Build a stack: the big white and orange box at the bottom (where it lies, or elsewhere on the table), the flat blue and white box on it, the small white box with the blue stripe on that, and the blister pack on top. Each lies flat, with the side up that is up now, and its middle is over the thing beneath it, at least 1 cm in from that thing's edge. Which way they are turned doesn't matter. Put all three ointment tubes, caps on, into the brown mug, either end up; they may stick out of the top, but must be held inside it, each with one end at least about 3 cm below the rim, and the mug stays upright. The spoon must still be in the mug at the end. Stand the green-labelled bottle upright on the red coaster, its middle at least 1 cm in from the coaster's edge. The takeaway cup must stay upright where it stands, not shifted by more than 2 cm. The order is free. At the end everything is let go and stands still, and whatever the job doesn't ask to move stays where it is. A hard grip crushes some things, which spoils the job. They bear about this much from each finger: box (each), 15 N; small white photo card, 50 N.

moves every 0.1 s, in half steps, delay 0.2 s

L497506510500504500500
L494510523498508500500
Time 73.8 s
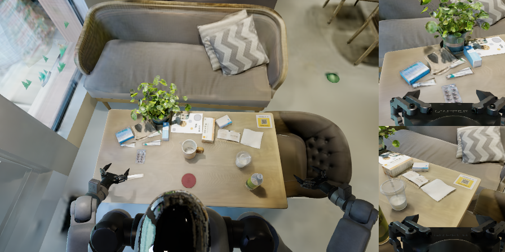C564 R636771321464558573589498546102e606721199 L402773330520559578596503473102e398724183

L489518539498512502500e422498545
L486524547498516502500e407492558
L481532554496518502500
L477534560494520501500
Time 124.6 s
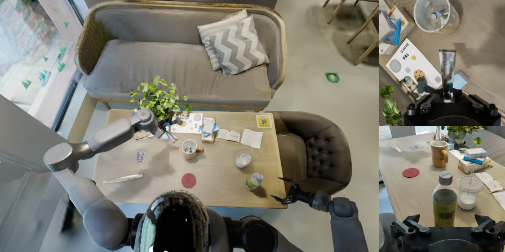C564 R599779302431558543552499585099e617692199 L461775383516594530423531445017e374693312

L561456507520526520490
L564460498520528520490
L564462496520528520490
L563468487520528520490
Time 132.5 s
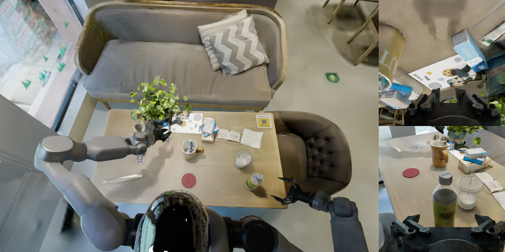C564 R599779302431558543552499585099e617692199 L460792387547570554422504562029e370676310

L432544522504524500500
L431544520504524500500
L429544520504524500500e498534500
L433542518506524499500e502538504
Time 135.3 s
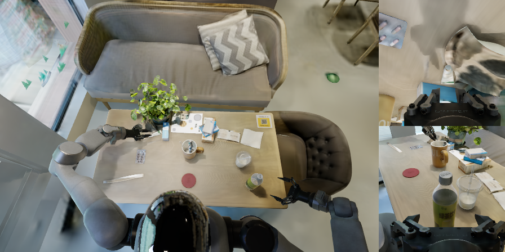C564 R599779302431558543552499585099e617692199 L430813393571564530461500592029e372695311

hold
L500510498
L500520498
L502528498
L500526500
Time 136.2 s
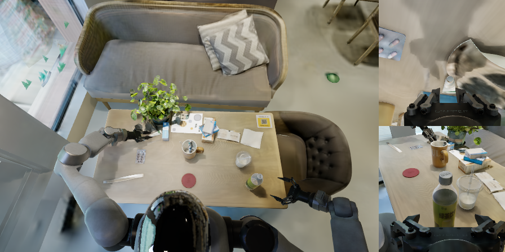C564 R599779302431558543552499585099e617692199 L430819392571564529461500592029e374701311

L498514498
L500510500
L502510502
L500514500
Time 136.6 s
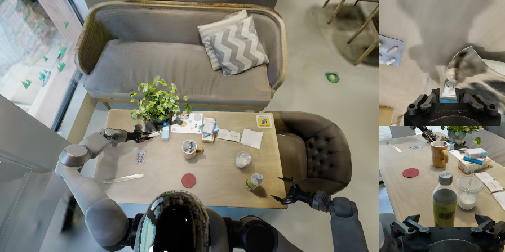C564 R599779302431558543552499585099e617692199 L429821392571564530461500592029e374703311

L500514498e497516492
L500512498498498502492e495514488
L498512496498498502492
L497512492498498502484
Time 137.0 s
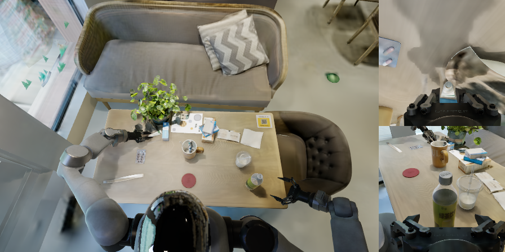C564 R599779302431558543552499585099e617692199 L430821393571564531461499592027e374705310

L499512488498500500486
L499512486496502500488
L499512486496502500491
L499510490498500502493
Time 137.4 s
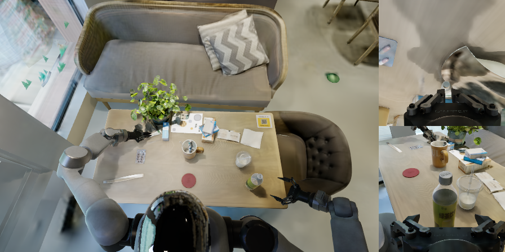C564 R599779302431558543552499585099e617692199 L430821394571563531460499592009e374705310

L499510490498500502495
L499510490
L497510490
L497510490
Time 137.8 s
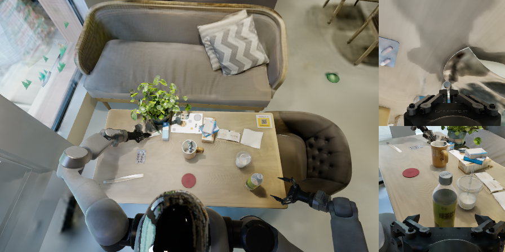C564 R599779302431558543552499585099e617692199 L430822394570563532460499592005e374705309

L497510490
L497510490
L497510490
L499510490
L499510490
L497506490498502502517
L497504490498502502517
L497504490495500506513
L496498500493498513500
L496500498493500517500
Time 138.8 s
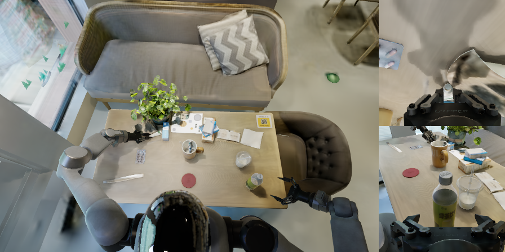C564 R599779302431558543552499585099e617692199 L429822392569566530460500592020e374704310

L496500498493500515500
L496504498497500508500
L496506498
L496506498
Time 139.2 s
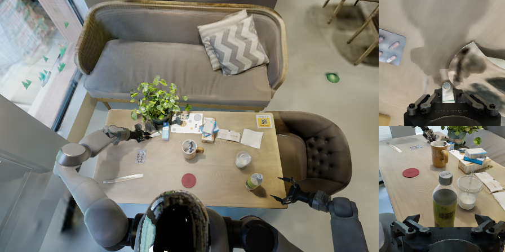C564 R599779302431558543552499585099e617692199 L429822392563573527460500592020e373700311

L496506498
L496506498
L496506498
L496506498
L496506498
L496506498
L496506498
L496506498
L496506498
L496506498
L496506498
L496506498
L496506498500500502494
L496506498500500502494
L496506498500500500489
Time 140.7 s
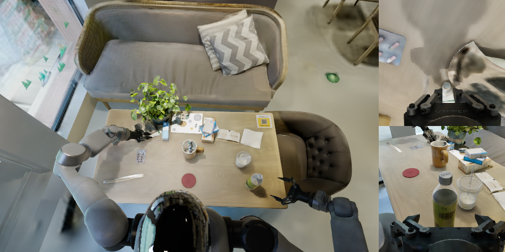C564 R599779302431558543552499585099e617692199 L429822392563573527461500592020e373700311

L494506501500498500490
L494506501500498502492
L492506503500498502494
L492506501498498502495
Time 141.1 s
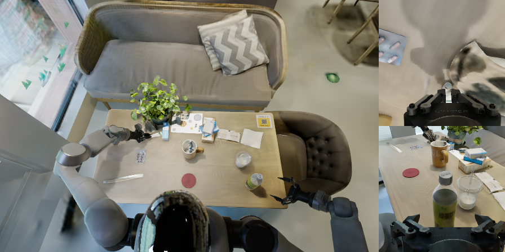C564 R599779302431558543552499585099e617692199 L430823392563572527461500592011e373700311

L492506501498498502495
L492506501500500502504
L492506501
L492506501
